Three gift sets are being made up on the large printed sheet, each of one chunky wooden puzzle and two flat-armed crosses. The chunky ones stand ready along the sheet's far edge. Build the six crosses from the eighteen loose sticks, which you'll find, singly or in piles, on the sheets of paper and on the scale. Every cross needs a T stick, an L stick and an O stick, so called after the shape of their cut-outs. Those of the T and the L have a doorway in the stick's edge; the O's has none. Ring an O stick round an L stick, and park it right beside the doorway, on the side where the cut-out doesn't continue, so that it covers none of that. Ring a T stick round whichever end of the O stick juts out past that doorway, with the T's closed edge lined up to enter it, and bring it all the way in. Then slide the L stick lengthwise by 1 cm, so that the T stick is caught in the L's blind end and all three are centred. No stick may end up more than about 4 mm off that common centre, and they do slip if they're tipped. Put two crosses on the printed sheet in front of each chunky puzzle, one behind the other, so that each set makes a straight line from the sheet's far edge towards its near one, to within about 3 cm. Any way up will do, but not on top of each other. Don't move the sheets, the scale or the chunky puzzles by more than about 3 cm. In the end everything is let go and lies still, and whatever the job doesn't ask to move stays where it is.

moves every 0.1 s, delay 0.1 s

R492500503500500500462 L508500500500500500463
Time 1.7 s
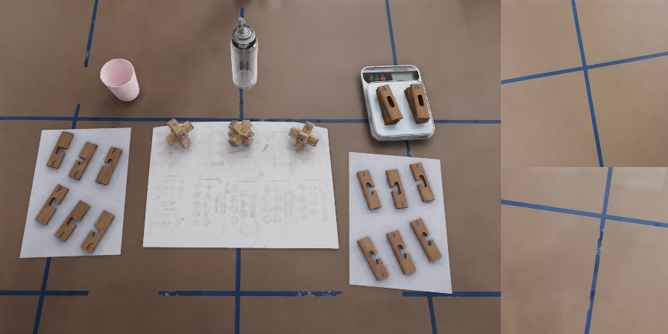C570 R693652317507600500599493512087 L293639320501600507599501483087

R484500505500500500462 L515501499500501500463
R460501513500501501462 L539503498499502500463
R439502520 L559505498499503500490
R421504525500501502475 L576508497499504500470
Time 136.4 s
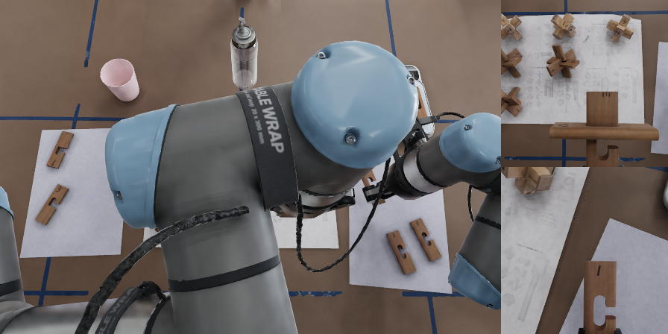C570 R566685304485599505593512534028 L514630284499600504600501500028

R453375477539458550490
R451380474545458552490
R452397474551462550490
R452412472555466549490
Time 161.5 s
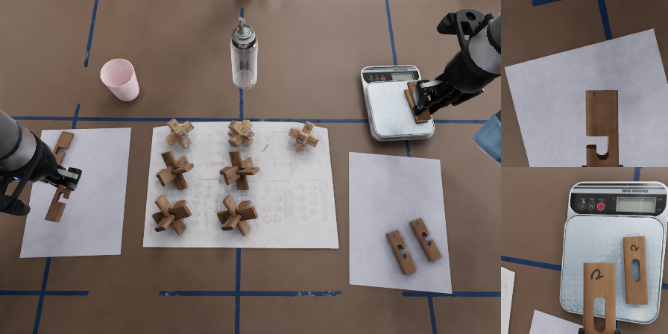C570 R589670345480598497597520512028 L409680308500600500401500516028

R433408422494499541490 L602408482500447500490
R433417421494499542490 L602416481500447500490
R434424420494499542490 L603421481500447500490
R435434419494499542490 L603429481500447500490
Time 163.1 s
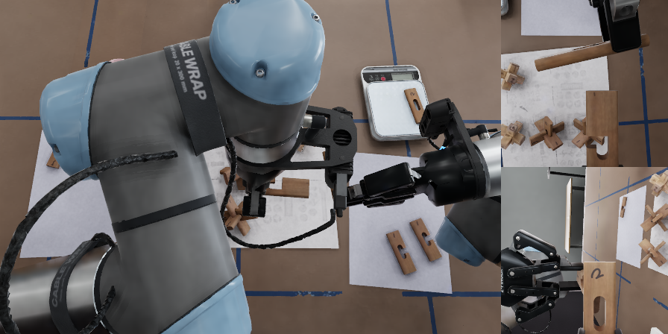C570 R531629287405528485528596504028 L503631292500600500494500400028

R498499500 L507498499500496500490
L503498500
L502498500
hold
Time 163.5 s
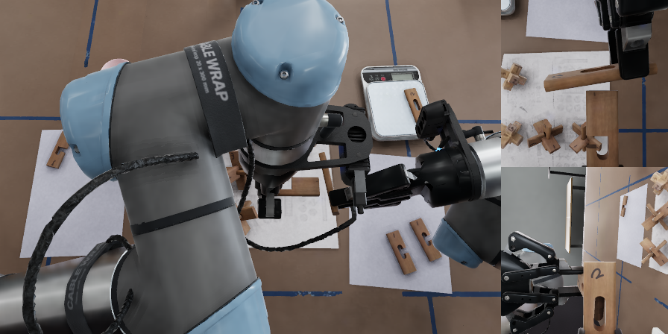C570 R530629286405528485528596504028 L506630292500600500500500400028

hold
hold
hold
hold
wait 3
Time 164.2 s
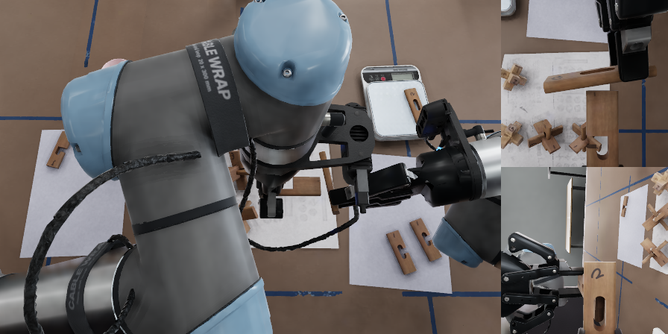C570 R530628287405528485528596503028 L506630292500600500500500400028

hold
R499501499
R498501499
R497501499499500501490
R495501499
R495501498498500502490
R494502498
R495502498
R496503497
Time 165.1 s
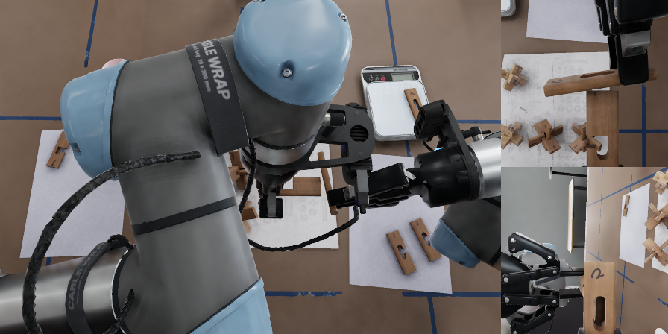C570 R529628286405527485526596503028 L506630292500600500500500400028

R497503497
R498503497
R498503497500500501490
R498503497500501502490
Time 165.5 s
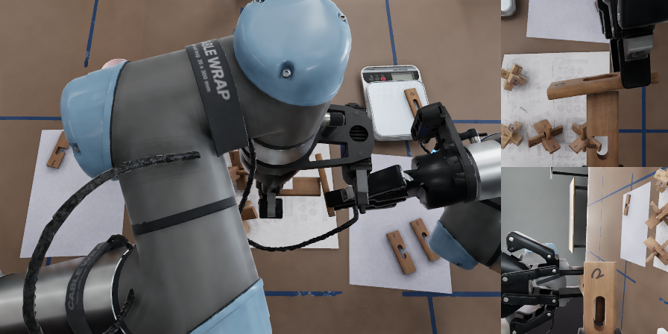C570 R528629286405526485526597502028 L506630292500600500500500400028

R498503498499502505490
R497503498499504507490
R497503499499505509490
R497503499498505509490
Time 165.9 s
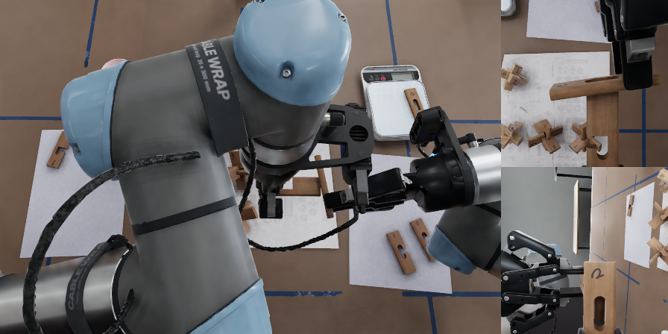C570 R528629285404522486522597502028 L506630292500600500500500400028

R496503499498505509490
R496502499498505509490
R496502499499505508490
R497502499499504506490
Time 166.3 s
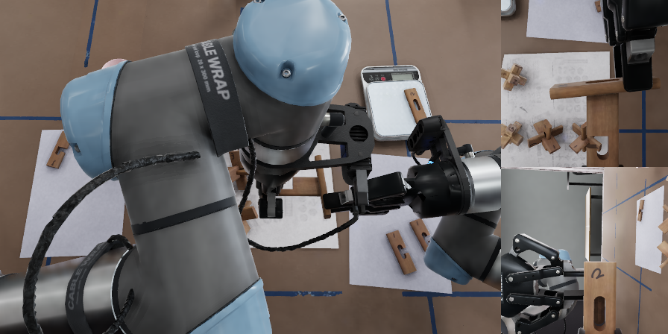C570 R527629285402515490515599500028 L506630292500600500500500400028

R498502499499503504490
R499502499
R499502499
R499502499
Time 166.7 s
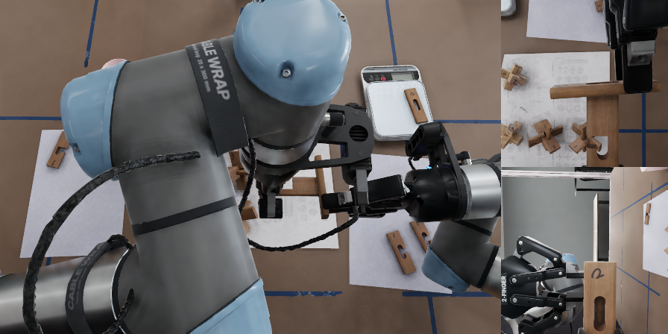C570 R527629285401510493510599499028 L506630292500600500500500400028

R499502499
R499502499
hold
hold
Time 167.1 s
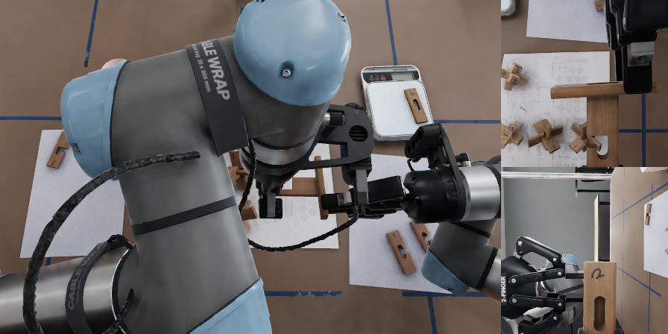C570 R526630285401510494510599498028 L506630292500600500500500400028

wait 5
R500499500501501503490
R499499501501502506490
R498499501501504510490
R496500501500506514490
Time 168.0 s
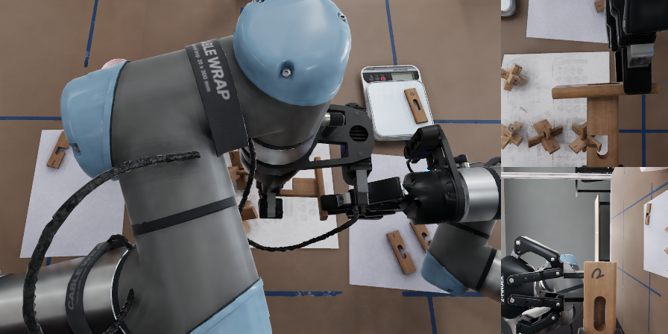C570 R526630285401509494509600498028 L506630292500600500500500400028

R492500501500506514490
R489499501500506513490
R484499500500504509490
R481498500500503506490
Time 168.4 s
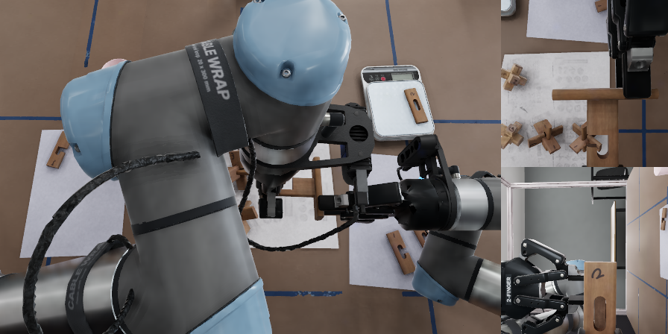C570 R525631285400498499498600498028 L506630292500600500500500400028

R478498500500501504490
R478497500
R481498501
R485498501
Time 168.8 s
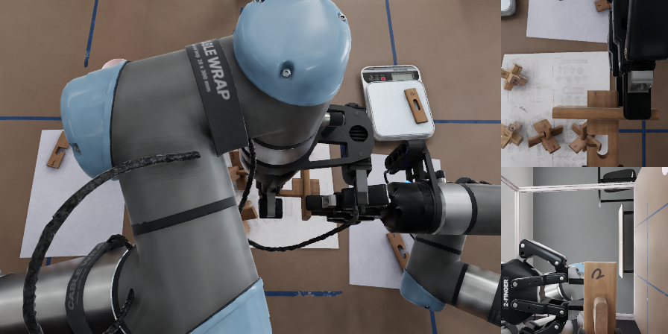C570 R520630285400494500494600498028 L506630292500600500500500400028

R490498500
R494499500
R497499500
R498499500
